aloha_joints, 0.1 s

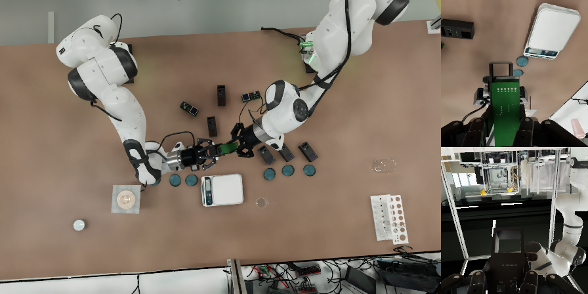R joints 35 37 -12 -116 118 78 30, 459 -24 268, -14 95 30, -99 -14 1, 41. L joints -77 4 30 -120 -40 153 -118, 459 17 342, 21 -59 -78, 97 25 7, 35. Camera 584 -39 1525, -11 1 -99, 7 100 0
[-1.336, 0.078, 0.516, -2.094, -0.703, 2.678, -2.063, 0.39, 0.605, 0.643, -0.204, -2.032, 2.057, 1.353, 0.529, 0.47]

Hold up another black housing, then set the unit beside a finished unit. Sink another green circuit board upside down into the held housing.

[-1.350, 0.033, 0.513, -2.167, -0.691, 2.750, -2.044, 0.00, 0.605, 0.643, -0.205, -2.032, 2.056, 1.353, 0.528, 0.01]
